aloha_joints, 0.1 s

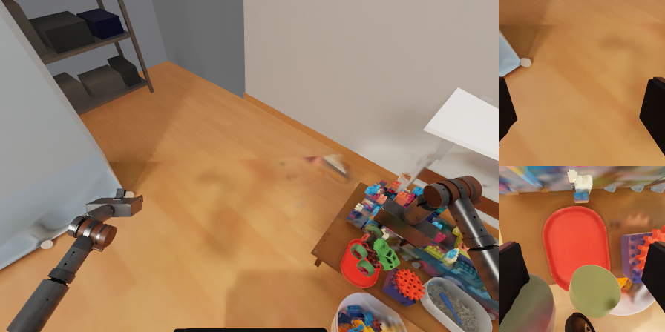R joints -94 62 101 -113 24 105 56, 505 -473 504, 12 -12 -99, -70 -72 0, 71. L joints -81 -91 91 -101 15 45 -20, 661 458 488, 74 2 -67, 1 -100 -1, 72. Torso joints 310. Base. Camera 155 -1 1254, 66 0 -75, 0 -100 0
[-1.412, -1.591, 1.596, -1.756, 0.262, 0.787, -0.350, 1.00, -1.647, 1.080, 1.771, -1.969, 0.419, 1.838, 0.976, 0.99, 0.310, 0.000, 0.000, 0.000]

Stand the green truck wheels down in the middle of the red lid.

[-1.412, -1.591, 1.596, -1.756, 0.262, 0.787, -0.350, 1.00, -1.644, 1.085, 1.766, -1.950, 0.408, 1.821, 0.977, 0.70, 0.310, 0.000, 0.000, 0.000]
